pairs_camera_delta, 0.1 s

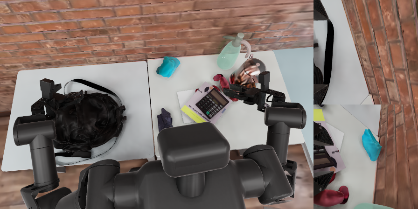R 367 -83 1018, -57 -32 76, 81 -38 45, 50. L -408 -85 983, 22 -53 82, 96 27 -8, 108. Camera 1102, 0 -35 -94

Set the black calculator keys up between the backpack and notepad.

R: position x=+7 y=+17 z=+15 rotation rx=-3.3 ry=-4.1 rz=-1.6 grip=+1
